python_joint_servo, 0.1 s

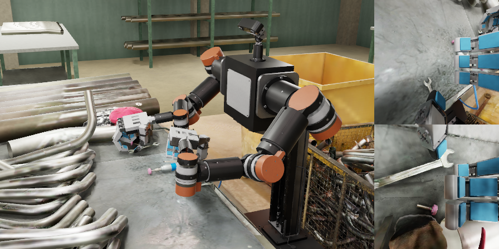R joints 150 -106 1 54 -24 -78 -97, 563 -151 22, -5 -18 -98, -78 63 -7, 0, tips -98 -66 136, -94 -104 131, -48 -82 79, -24 -98 75. L joints -138 -74 -78 48 -109 -108 -82, 421 243 109, 14 -10 -98, 24 -96 13, 32, tips -101 67 135, -97 111 133, -69 124 130, -41 137 124. Camera 944 1679 823, -32 -88 -34, -94 34 0
right.servo_j([2.610, -1.847, 0.022, 0.946, -0.413, -1.369, -1.699])
right.gripper.move(0.000)
right.move_thumb(-0.098, -0.066, 0.136)
right.move_index(-0.094, -0.104, 0.131)
right.move_middle(-0.048, -0.082, 0.079)
right.move_ring(-0.024, -0.098, 0.075)
left.servo_j([-2.405, -1.292, -1.360, 0.832, -1.894, -1.882, -1.437])
left.gripper.move(0.032)
left.move_thumb(-0.101, 0.067, 0.135)
left.move_index(-0.097, 0.111, 0.133)
left.move_middle(-0.069, 0.124, 0.130)
left.move_ring(-0.041, 0.137, 0.124)

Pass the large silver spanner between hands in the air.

right.servo_j([2.613, -1.845, 0.023, 0.948, -0.413, -1.349, -1.695])
left.gripper.move(0.035)
left.move_thumb(-0.100, 0.067, 0.135)
left.move_index(-0.096, 0.111, 0.133)
